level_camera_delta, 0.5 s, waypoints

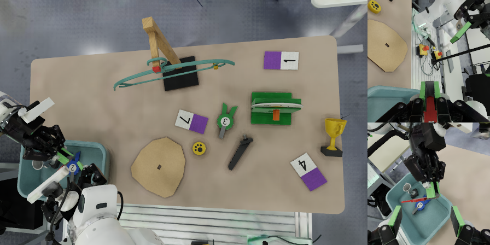R -407 535 -101, -74 51 43, 65 40 65, 80. L -456 599 -61, 65 44 -61, -2 -80 -60, 14. Camera 860, -19 98 6, 98 19 0

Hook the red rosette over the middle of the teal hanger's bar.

R500500500500500500499 L514455510496509457486
